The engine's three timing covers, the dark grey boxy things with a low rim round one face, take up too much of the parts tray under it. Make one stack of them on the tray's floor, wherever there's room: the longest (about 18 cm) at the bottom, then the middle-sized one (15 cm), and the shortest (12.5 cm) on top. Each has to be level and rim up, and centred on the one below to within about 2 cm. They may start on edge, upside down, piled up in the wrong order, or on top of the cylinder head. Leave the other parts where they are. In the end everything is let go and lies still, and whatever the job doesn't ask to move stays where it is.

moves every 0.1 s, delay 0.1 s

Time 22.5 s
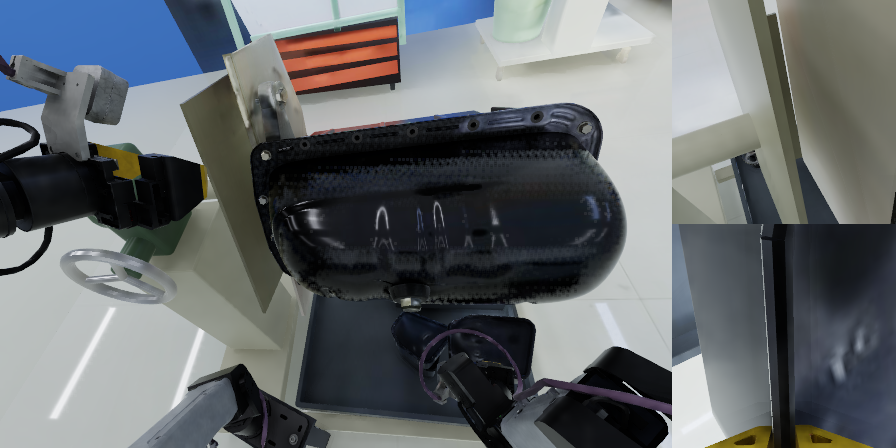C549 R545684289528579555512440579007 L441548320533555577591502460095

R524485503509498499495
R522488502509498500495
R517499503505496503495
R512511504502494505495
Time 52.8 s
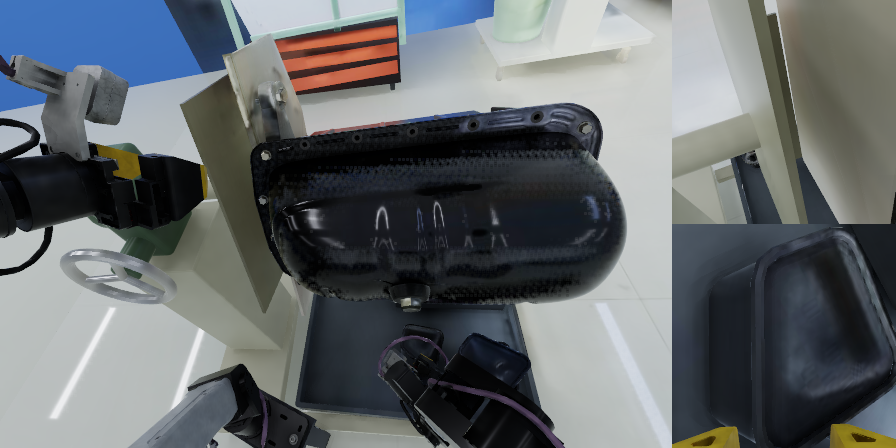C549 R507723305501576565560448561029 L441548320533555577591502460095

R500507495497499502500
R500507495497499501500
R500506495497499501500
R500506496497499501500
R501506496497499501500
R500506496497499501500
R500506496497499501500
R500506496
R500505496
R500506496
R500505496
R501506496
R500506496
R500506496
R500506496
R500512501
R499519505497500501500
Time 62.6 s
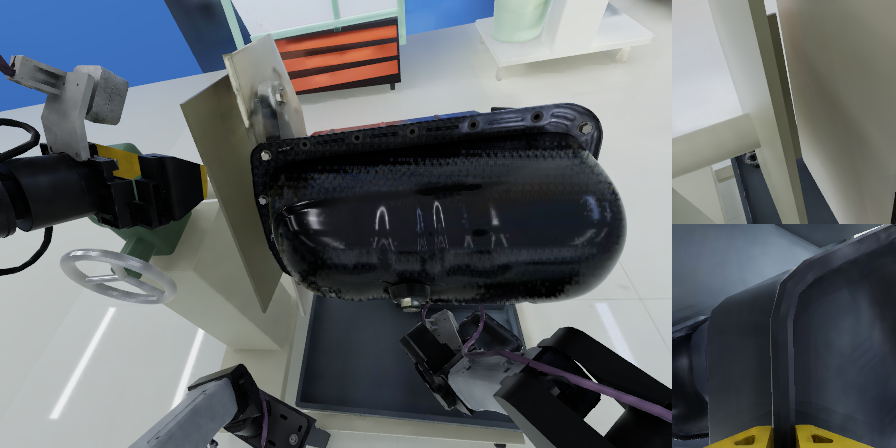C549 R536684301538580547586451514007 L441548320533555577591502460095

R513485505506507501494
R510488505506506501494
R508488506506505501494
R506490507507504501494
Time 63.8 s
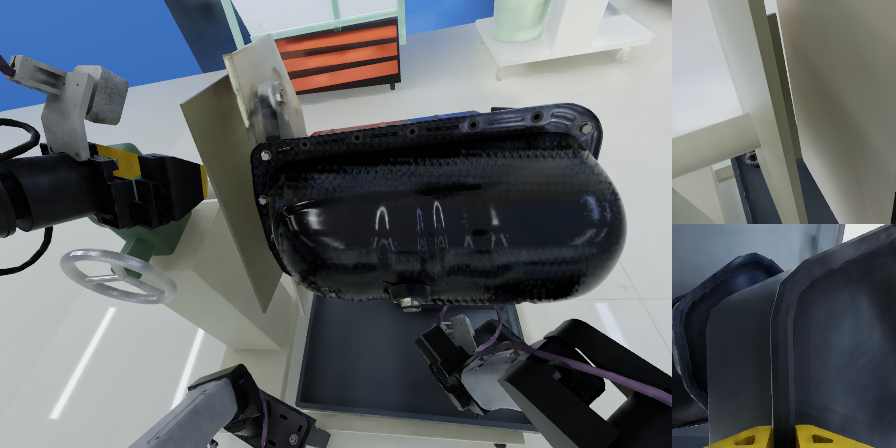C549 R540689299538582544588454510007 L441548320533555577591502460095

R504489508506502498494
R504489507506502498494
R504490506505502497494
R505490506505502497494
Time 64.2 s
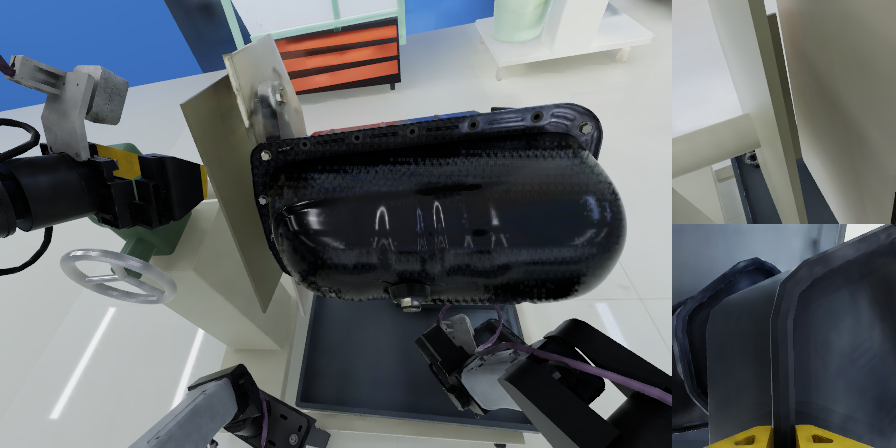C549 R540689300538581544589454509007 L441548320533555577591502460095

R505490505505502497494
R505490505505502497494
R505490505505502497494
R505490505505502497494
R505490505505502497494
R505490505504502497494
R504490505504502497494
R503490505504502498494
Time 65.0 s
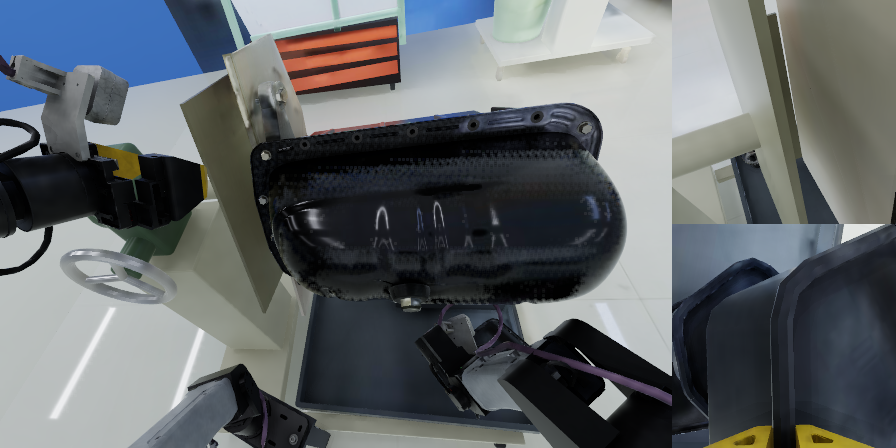C549 R540689300538581545588454508007 L441548320533555577591502460095

R502491505503501498494
R502491505503501498494
R502491505503501498494
R502491505503501498494
R502491505503501499494
R501492505503501499494
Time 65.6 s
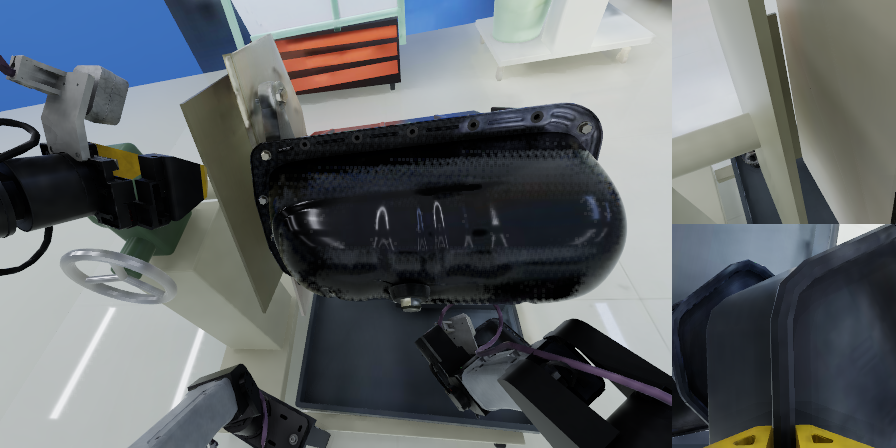C549 R540688300539580545588453507007 L441548320533555577591502460095

R501492504
R501492504
R501492504
R501492504
R502497504503501498494
R502501503503501497494
R502506502503500497494
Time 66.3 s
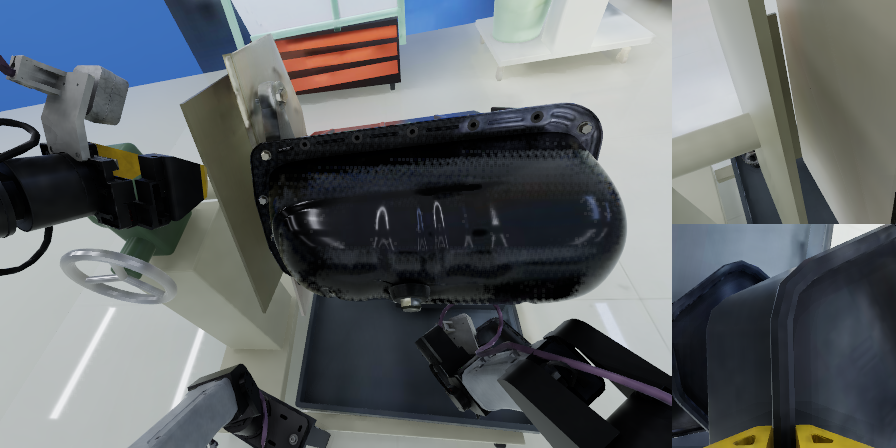C549 R541688300541579546587451506007 L441548320533555577591502460095

R502512500502500496494
R503517499501500496494
R505521496500500495494
R503520498500500496494
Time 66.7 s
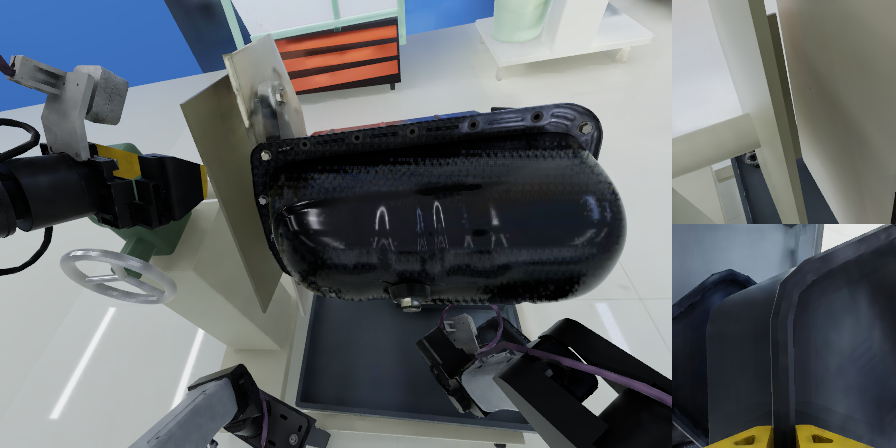C549 R542690301543577547586449505007 L441548320533555577591502460095

R500516501
R497513503
R496511503
R497511501
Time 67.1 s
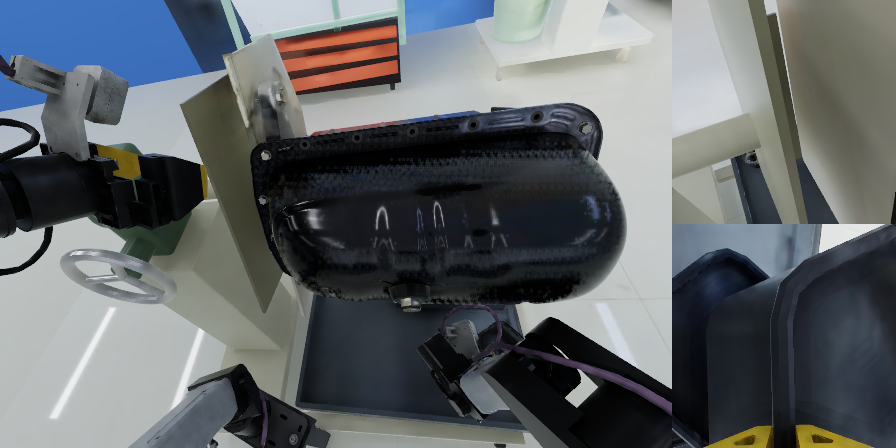C549 R544694300545576547585448504007 L441548320533555577591502460095

R498512498
R499513497
R498511497
R498509497
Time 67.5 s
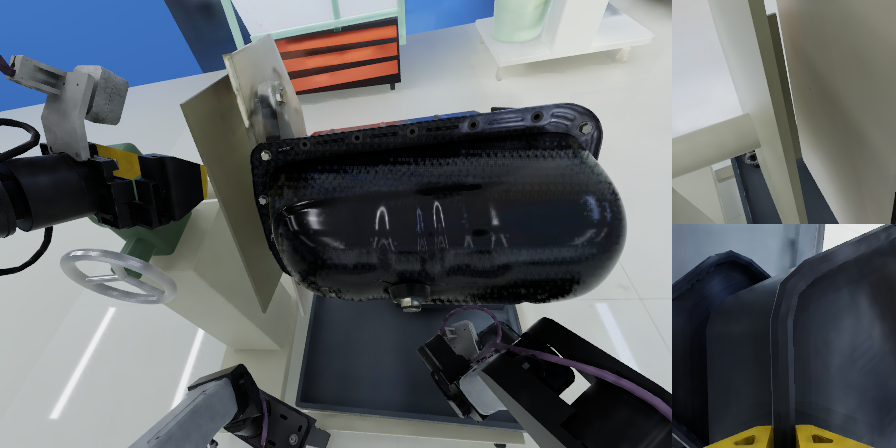C549 R544696300544576547585448504007 L441548320533555577591502460095

R498507498
R498507498
R498507498
R499507498
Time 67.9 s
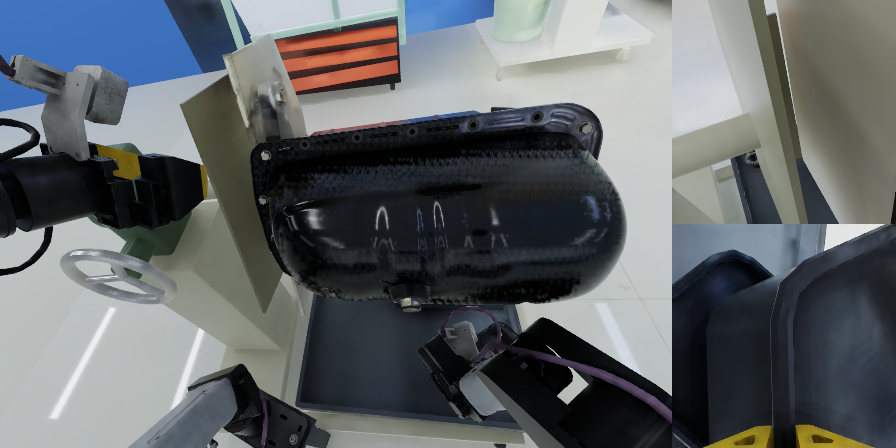C549 R543696300544576548585448503007 L441548320533555577591502460095

R499507497
R499507497
R499507497
R499507497
R499507497
R499506498
R498503500
R499501501
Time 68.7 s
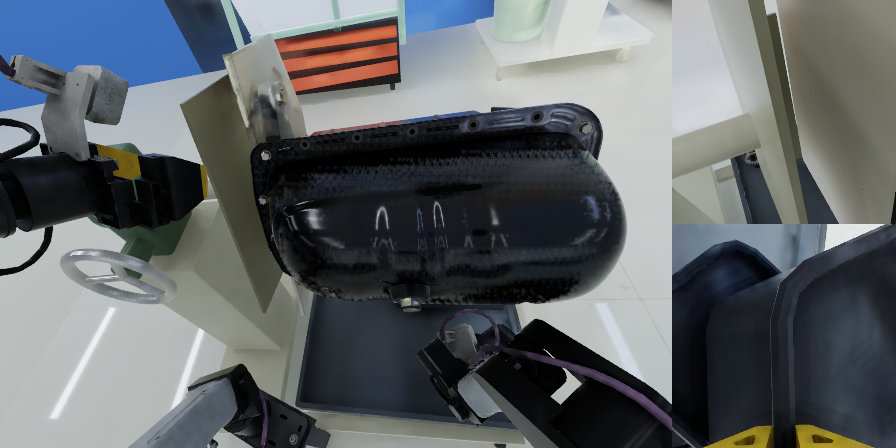C549 R543697299545575548585447504007 L441548320533555577591502460095

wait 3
R499501501
R499501503
R498502504
R499503504
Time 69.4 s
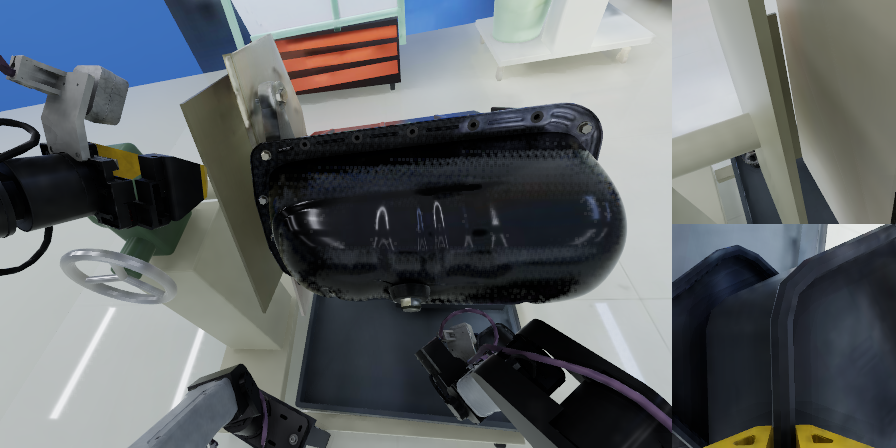C549 R543697300545575548585447504007 L441548320533555577591502460095

R500504502
R501506500
R501506499
R501506499
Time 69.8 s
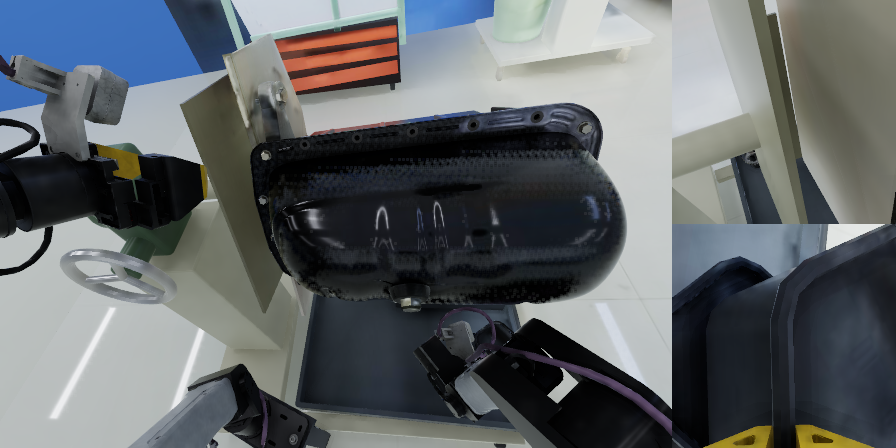C549 R543697301545575549584446504007 L441548320533555577591502460095

R501506498498499501540
R501506498498499501540
R500506497497499501540
R499506496496499501515
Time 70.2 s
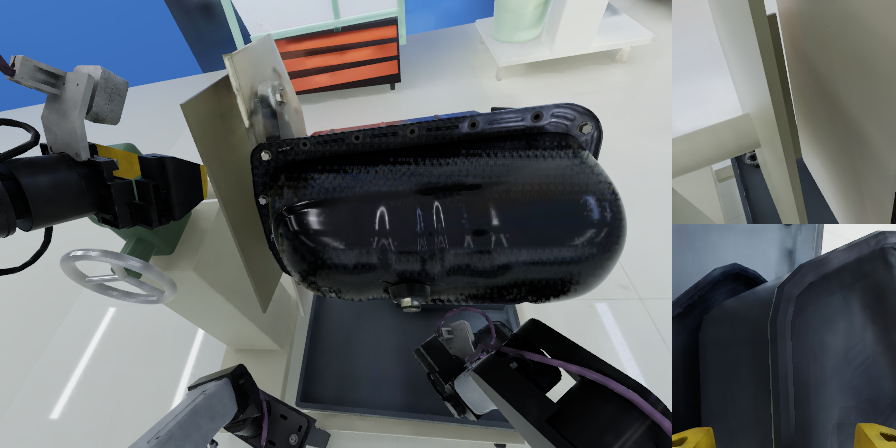C549 R543697302546573550584445502052 L441548320533555577591502460095

R499506495496499502508
R500507494496499502500
R501507493495499502500
R501507493495499502500
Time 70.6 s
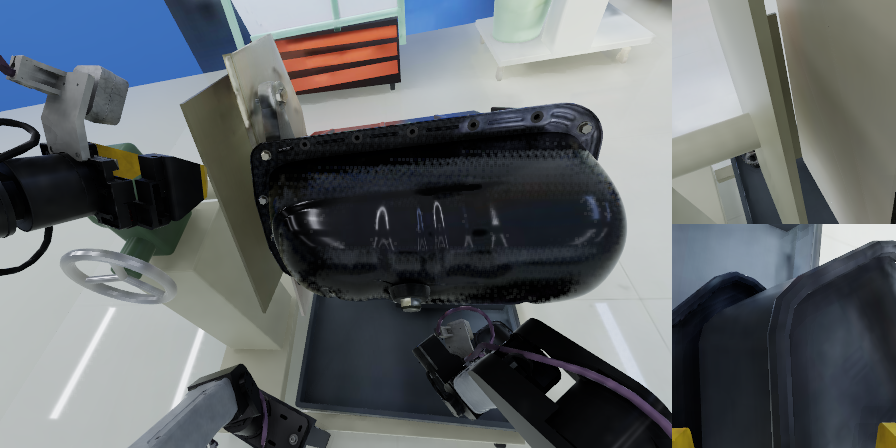C549 R543697302546573550584445502059 L441548320533555577591502460095

R500495492495499502500
R500482492495499502500
R502468486495499502500
R502455484496499502500
R501457480497499503500
R502466474497499503500
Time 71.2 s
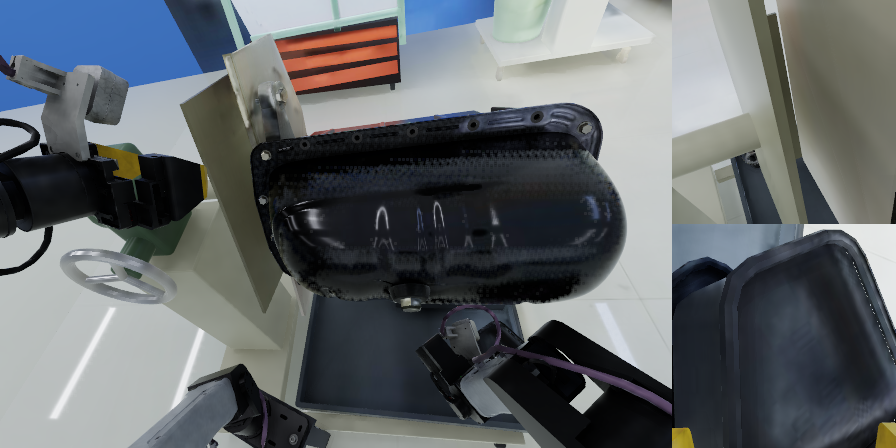C549 R544686299547573550583445502059 L441548320533555577591502460095

R504481470496499503500
R505490471495499503500
R503494478496500503500
R500493483497500504500
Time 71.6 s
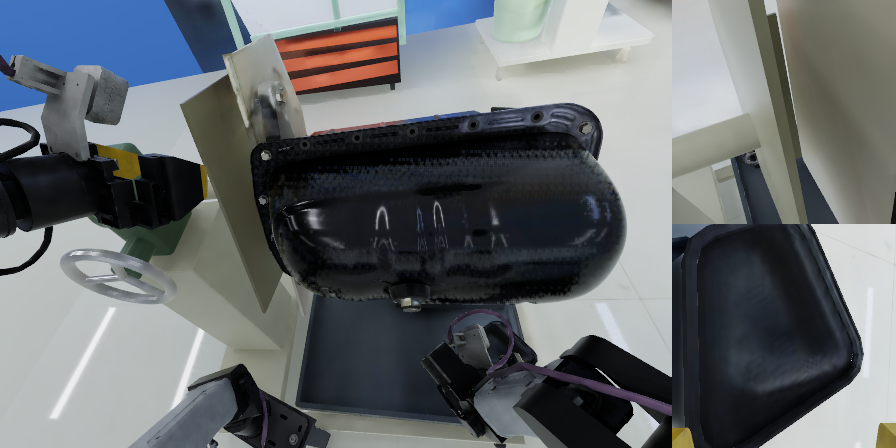C549 R546682293548573549583444504059 L441548320533555577591502460095

R498493486498500504500
R499493486498500504500
R500494486498500504500
R500495486498500504500
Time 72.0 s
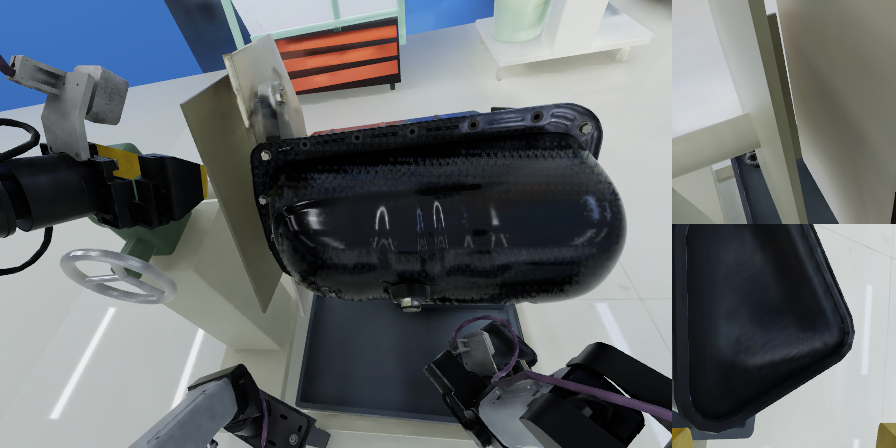C549 R547681289548573548582443504059 L441548320533555577591502460095

R499495489499500504500
R497495493499500505500
R496496495499500505500
R495496496499500505500
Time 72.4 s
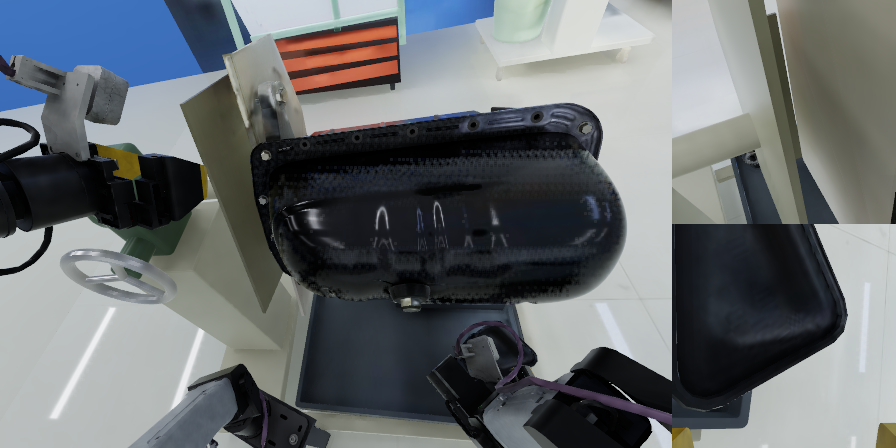C549 R548681287548573548582443504059 L441548320533555577591502460095

R495496496499500505500
R496496496498499505500
R496496496498499504500
R496496496498499504500
R496496496498499504500
R496496495498499504500
R496496496498499504500
R496496496498499504500
R496497495498499504500
R496496496498499504500
R496496496498499504500
R496496495498499504500
R496496495498499504500
R496496496498499504500
R496496496498499504500
R496496495498499504500
R496496495498499504500
R496496496498499504500
R496497495498499504500
R496497495498499504500
R496496495498499504500
R496497495498499504500
R496497495498499504500
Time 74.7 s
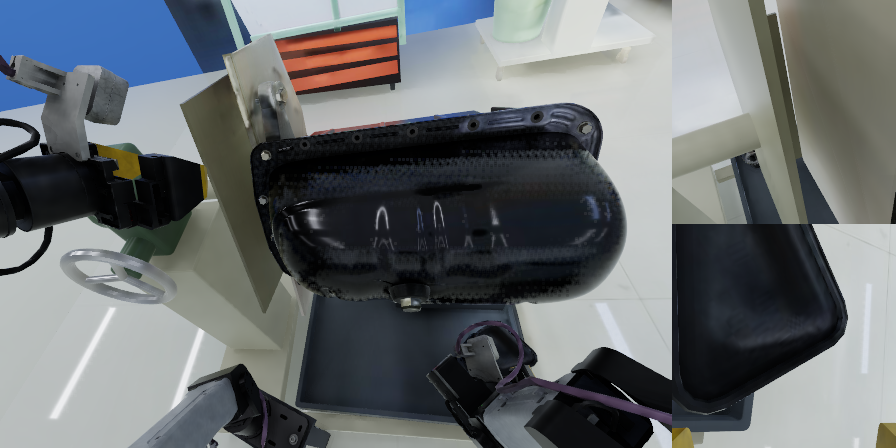C549 R548680288548573549583444503059 L441548320533555577591502460095

R496497495498499504500
R496497495498499504500
R496497495498499504500
R496497496498499504500
R496500497498499504500
R497502497497500502500
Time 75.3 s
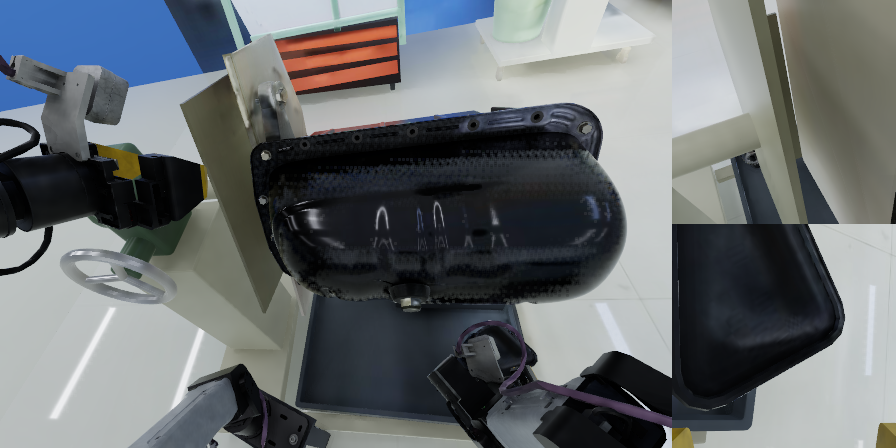C549 R548679287547573549583445503059 L441548320533555577591502460095

R498503496497500502500
R498503497497500502500
R498503498
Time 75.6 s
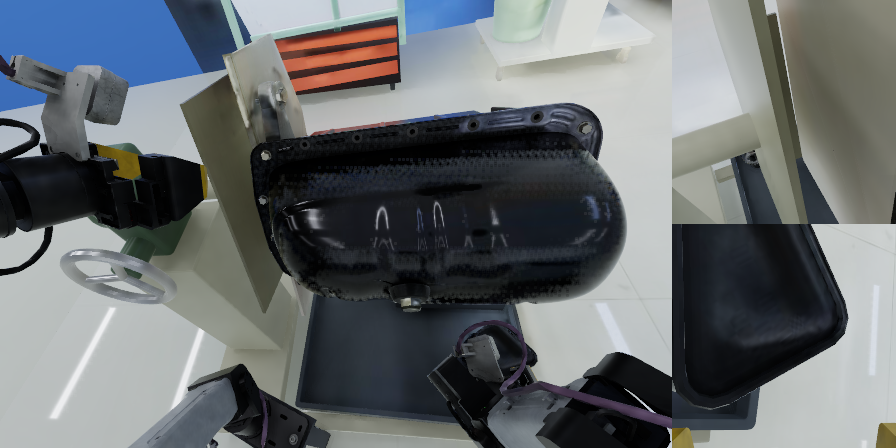C549 R547679287546574549584446503059 L441548320533555577591502460095

done
